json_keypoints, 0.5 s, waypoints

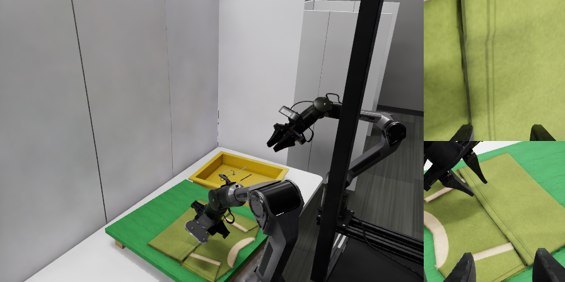R 180 -110 347, 40 78 -48, 88 -47 -2, 30. L 274 169 136, 45 -24 -86, 88 -1 47, 29. Camera -238 874 866, 51 -74 -43, -82 -57 0
{"right": {"points": [131.7, -204.0, 404.3, 158.2, -98.8, 347.3, 202.0, -121.9, 346.6]}, "left": {"points": [219.8, 197.3, 239.4, 295.9, 168.7, 147.7, 252.3, 169.0, 124.8]}}

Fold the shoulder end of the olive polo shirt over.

{"right": {"points": [131.6, -203.5, 404.1, 157.6, -98.3, 346.5, 202.3, -121.8, 346.0]}, "left": {"points": [185.9, 179.7, 269.6, 237.1, 148.8, 162.6, 189.5, 154.1, 149.8]}}
